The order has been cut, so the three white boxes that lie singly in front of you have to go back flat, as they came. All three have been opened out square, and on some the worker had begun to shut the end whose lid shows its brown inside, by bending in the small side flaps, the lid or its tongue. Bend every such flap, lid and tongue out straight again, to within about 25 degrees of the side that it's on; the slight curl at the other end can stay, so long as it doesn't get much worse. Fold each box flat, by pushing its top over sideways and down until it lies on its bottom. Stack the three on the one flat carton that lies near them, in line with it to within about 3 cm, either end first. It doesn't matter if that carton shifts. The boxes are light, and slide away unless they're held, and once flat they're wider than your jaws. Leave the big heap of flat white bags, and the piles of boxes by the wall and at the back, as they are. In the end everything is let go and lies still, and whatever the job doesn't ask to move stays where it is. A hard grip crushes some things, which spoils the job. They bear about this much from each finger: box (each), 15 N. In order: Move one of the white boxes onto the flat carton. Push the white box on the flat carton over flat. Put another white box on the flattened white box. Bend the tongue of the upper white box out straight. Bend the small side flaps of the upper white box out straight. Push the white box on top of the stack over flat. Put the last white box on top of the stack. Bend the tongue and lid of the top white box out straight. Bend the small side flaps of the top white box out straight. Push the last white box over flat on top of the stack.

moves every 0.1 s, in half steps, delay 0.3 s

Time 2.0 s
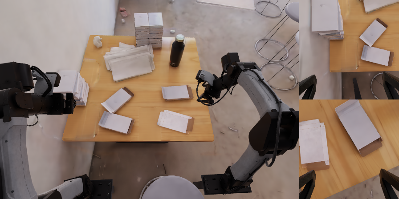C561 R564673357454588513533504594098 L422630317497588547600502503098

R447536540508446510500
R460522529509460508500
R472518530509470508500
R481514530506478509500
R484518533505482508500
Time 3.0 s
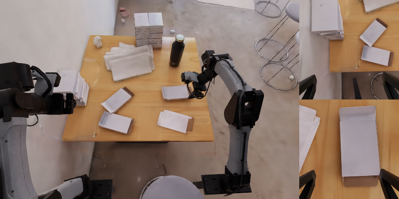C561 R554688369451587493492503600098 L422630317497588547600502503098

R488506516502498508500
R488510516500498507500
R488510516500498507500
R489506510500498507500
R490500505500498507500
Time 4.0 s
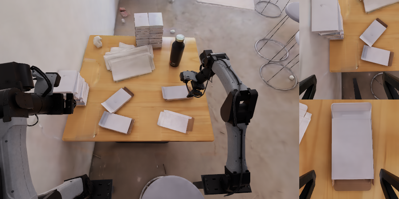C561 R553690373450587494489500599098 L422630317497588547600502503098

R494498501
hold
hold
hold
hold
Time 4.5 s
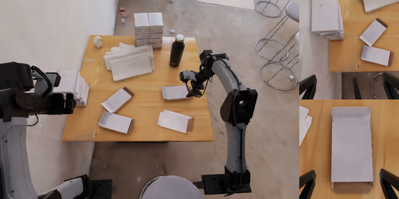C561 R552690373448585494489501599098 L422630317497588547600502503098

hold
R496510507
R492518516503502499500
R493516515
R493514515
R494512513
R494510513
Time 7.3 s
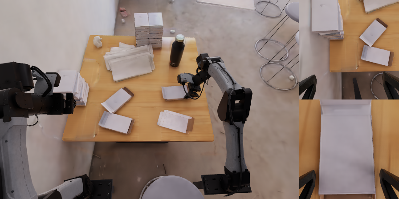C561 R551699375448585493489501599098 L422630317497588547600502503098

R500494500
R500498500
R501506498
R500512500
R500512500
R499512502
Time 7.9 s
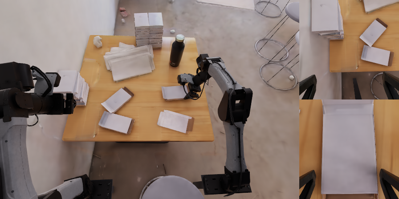C561 R551699374448585493489502599098 L422630317497588547600502503098

R500512504
R500508504
R501506503
R499504502
hold
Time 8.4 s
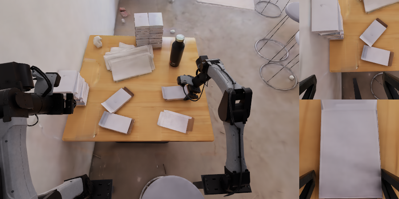C561 R551701374448585493489502599098 L422630317497588547600502503098

hold
hold
hold
hold
R500500500500500500495
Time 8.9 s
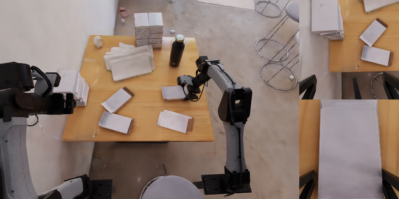C561 R551702374448585493489502599098 L422630317497588547600502503098

R500500500500500500495
R500500500500500500495
R500500500500500500495
R500500500500500500495
R500500500500500500495
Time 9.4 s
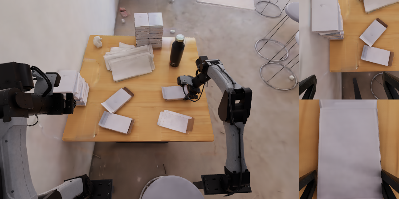C561 R551702374448585493489501599093 L422630317497588547600502503098

R500500500500500500495
R500500500500500500495
R500500500500500500495
hold
R500500500500500500508
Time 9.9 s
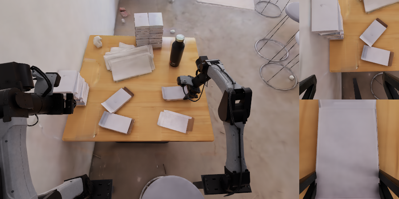C561 R551702374448585493489501599086 L422630317497588547600502503098

R500470504502500501500
R500440507506500502500
R498430511506500502500
R500434512504500500500
R499448509
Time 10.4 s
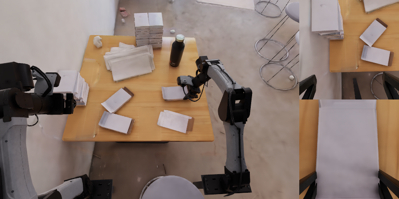C561 R551700373448585492489502599086 L422630317497588547600502503098

R499468509
R500490504
R500498504
R501502503
R501504503
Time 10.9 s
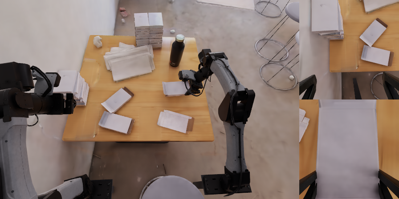C561 R551689374448585494489500599086 L422630317497588547600502503098

R501504503
R499504502
R501506503
R499510502
R500510500
R500514500
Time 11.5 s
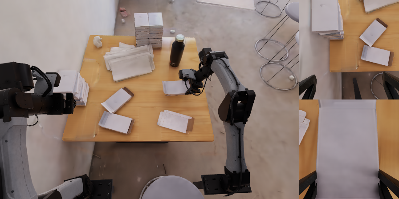C561 R551688374448585495489499599086 L422630317497588547600502503098

R501516498
R501514498
R501508498
hold
hold
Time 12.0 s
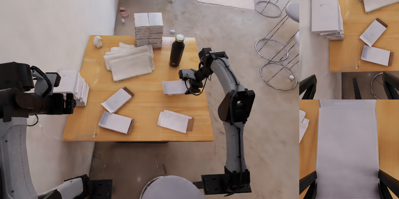C561 R551689375448585495489500599086 L422630317497588547600502503098

hold
R499494476502506501500
R498488451504512500500
R497476422504518498500
R494452416508522498500
R492452419508522498500
R494468416503524499500
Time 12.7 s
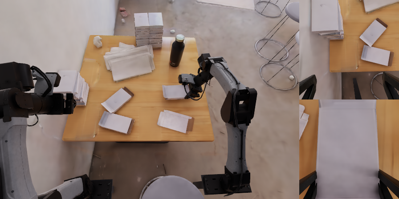C561 R551695368449586495494502600086 L422630317497588547600502503098

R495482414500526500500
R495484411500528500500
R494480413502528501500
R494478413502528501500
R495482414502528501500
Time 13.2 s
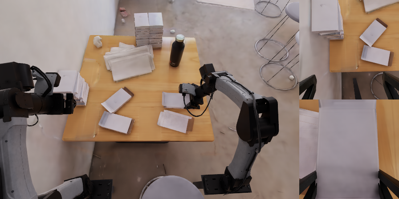C561 R550691351449586505507498600086 L422630317497588547600502503098

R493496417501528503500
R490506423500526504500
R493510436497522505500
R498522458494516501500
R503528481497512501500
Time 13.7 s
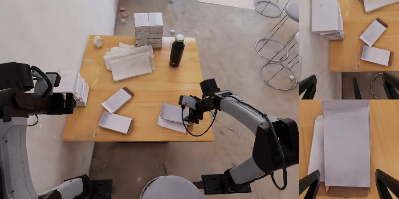C561 R547691333449585514521497598084 L422630317497588547600502503098

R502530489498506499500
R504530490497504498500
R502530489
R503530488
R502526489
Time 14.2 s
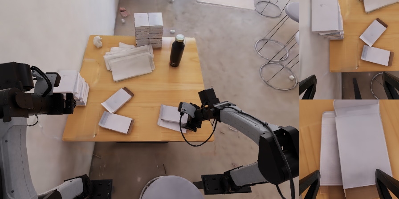C561 R547696329450585515527499596084 L422630317497588547600502503098

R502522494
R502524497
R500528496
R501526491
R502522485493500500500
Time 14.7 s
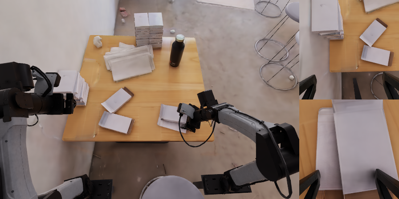C561 R546698330450585517528498596084 L422630317497588547600502503098

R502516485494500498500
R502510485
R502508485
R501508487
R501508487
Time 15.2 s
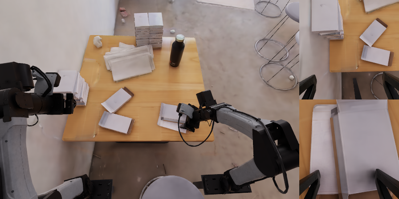C561 R546700331450585516528498596084 L422630317497588547600502503098

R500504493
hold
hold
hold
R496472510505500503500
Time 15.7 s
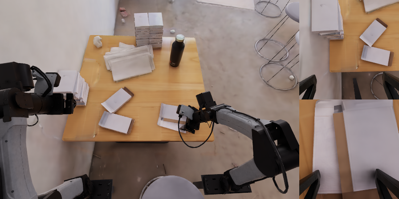C561 R547702329451586514528500596084 L422630317497588547600502503098

R494446520511500505500
R493434522511500505500
R490424527516500505500
R488448537511508505500
R489474540506516502500
R490484546500528500500
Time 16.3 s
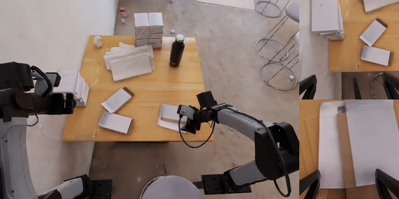C561 R547698328451586514528501596084 L422630317497588547600502503098

R493486552498538496500
R494484558496546495500
R495484561496552495500
R497486557495554492500
R503490552492556490500
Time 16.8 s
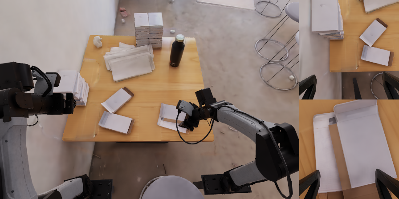C561 R545696332454587518542504591084 L422630317497588547600502503098

R502488553492556490500
R503488554494556491500
R501486558495556492500
R502486556495556492500
R501486558495556492500
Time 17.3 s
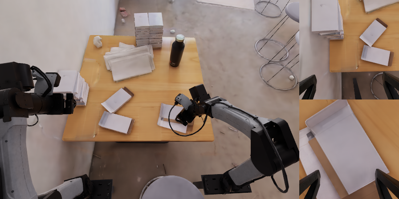C561 R544697339466591523568507573084 L422630317497588547600502503098

R501484558495556492500
R501484558498556492500
R501484558498556492500
R500484557498556492500
R500484557498556492500
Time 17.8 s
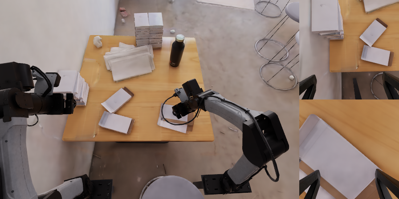C561 R544697345479595525588508547084 L422630317497588547600502503098

R501484558501556491500
R501484558501554491500
R502486556501554491500
R501486555501554491500
R499496549503550492500
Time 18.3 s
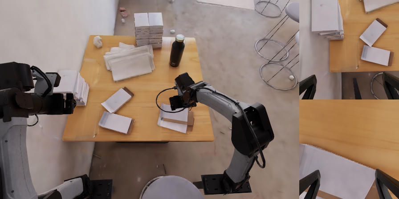C561 R543696352492597521599504516084 L422630317497588547600502503098

R500504545503544492500
R502512530503530495500
R503514521505520496500
R505512515508510495500
R504512512508506495500
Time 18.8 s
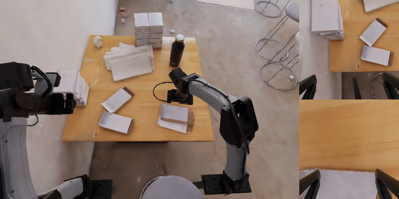C561 R543699357502599517599500488084 L422630317497588547600502503098

R508520505504504493500
R510520504502502494500
R510520504503502495500
R508520505503502495500
R508514505502502494500
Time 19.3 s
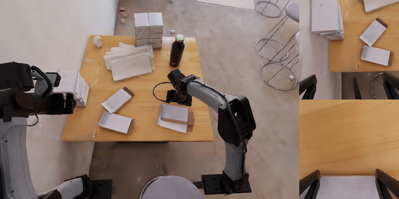C561 R543701357503598518599500484084 L422630317497588547600502503098

R508508510504502493500
R508506510504500493500
R508506510504500493500
R508506510503500495500
R508506510503500495500
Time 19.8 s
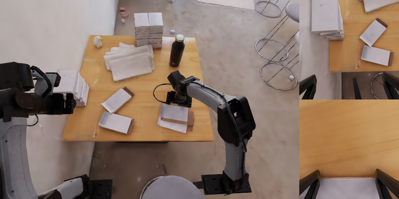C561 R543703356503598517599500483084 L422630317497588547600502503098

R506504509
R506502506
R503500507
R501498506
hold
hold
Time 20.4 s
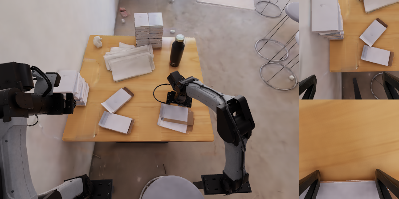C561 R544703357505598518599498483084 L422630317497588547600502503098

R498496503
R496496502
R496496502
R498498503
R498496503
R498498503
R494484494505500503500
R490470486508502505500
R494474472507504504500
R497474460505508503500
R500474460505512503500
R503478462505514503500
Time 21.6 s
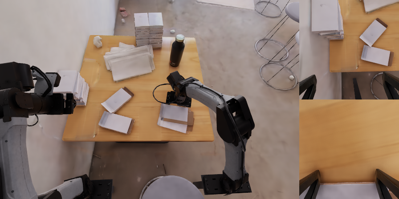C561 R543704356505598520599498484084 L422630317497588547600502503098

R504480460503516502500
R504482460503516502500
R504482472503514502500
R504484474503512502500
R507488474502512501500
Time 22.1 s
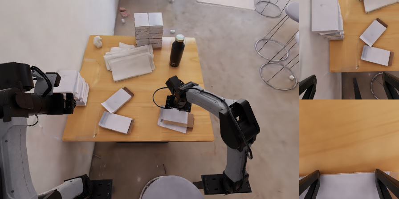C561 R542703349505598520598499479084 L422630317497588547600502503098

R507490471502510501500
R506488475502508501500
R507482478500506500500
R507476481
R507476481498504499500
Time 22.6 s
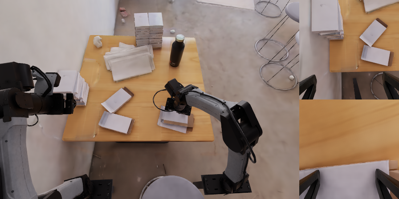C561 R542703346506598520597499474084 L422630317497588547600502503098

R509476482
R506478487
R505478489
R505478489
R504478490
